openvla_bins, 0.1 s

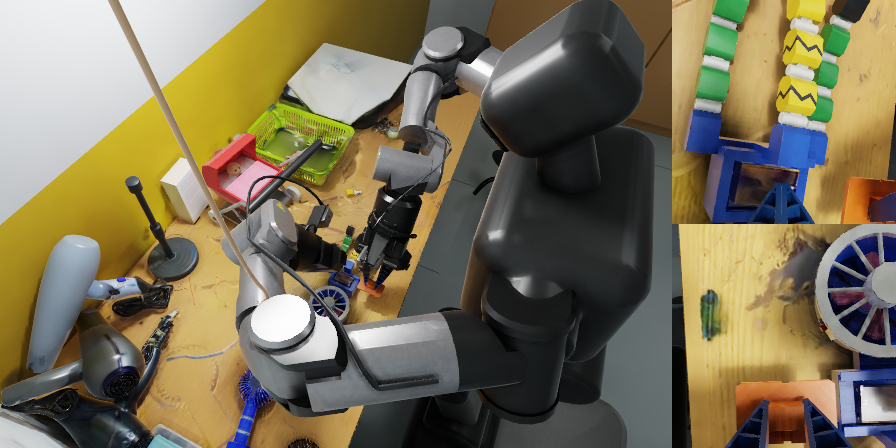R 80 129 891, -20 84 51, -89 -37 27, 18. L 9 105 914, 51 30 81, 86 -9 -50, 0. Camera 866, 0 -59 -81

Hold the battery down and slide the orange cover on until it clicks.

128 129 130 128 128 128 0 128 130 130 128 128 128 0
